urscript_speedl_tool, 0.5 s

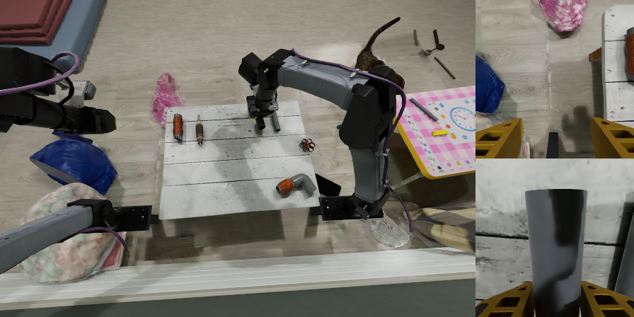R 94 564 388, -3 100 8, 99 1 17, 30. L -384 434 260, -3 92 40, 100 1 6, 50. Camera 615, 2 94 34, 100 -2 0

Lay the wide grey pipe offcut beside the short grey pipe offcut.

speedl(in_tool([-0.008, 0.001, 0.053, 0.00, 0.00, -0.01]), a=5) # right
rq_move(255) # right
speedl(in_tool([0.000, 0.000, 0.000, 0.00, 0.00, 0.00]), a=5) # left
rq_move(116) # left
